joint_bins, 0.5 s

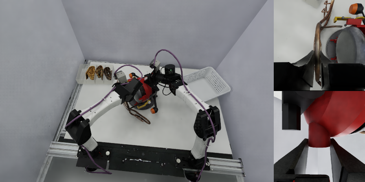R joints 27 109 92 -8 -31 -14, 452 15 230, 45 81 -37, -87 48 -1, 42. L joints -38 91 80 -52 -48 -60, 349 173 207, 70 41 -59, 55 -83 7, 12. Camera -130 46 985, 53 3 -84, 9 -100 2

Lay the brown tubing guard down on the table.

128 128 128 128 128 128 76 128 127 126 130 128 128 0
